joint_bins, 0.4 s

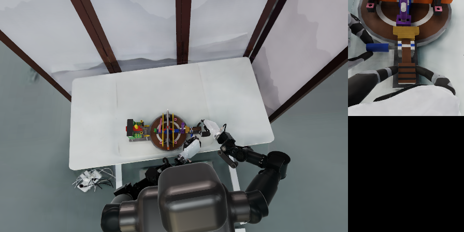R joints 40 -32 13 89 -65 -24 -24, 410 -132 43, 4 73 -68, 100 -3 2, 23, tips -30 132 183, -35 171 192, -34 130 137, -57 133 135, -75 133 133. L joints -18 -11 -28 -72 -137 -6 6, 353 -94 37, 70 1 -71, 1 -100 0, 13, tips 46 133 179, 52 163 188, 48 129 136, 70 130 131, 89 132 128. Camera 40 19 1244, 36 -2 -93, -8 -100 -2

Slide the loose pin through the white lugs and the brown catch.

127 128 128 128 127 127 129 73 128 128 128 128 128 128 128 128 128 128 128 128 128 128 128 128 128 128 128 128 128 128 0 128 128 128 128 128 128 128 128 128 128 128 128 128 128 128
